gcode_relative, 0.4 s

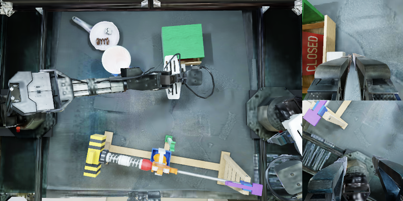R -86 -318 315, -13 24 -96, 87 50 0, 40. L 148 -124 28, 24 -51 -82, -97 -8 -23, 0. Camera -9 -22 846, 7 2 -100, 1 -100 -2

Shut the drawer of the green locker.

T1 G91 G1 X-0.4 Y-0.7 Z0.3 A0.0 B0.0 C0.0 S40.3
T2 G91 G1 X0.8 Y0.0 Z-0.6
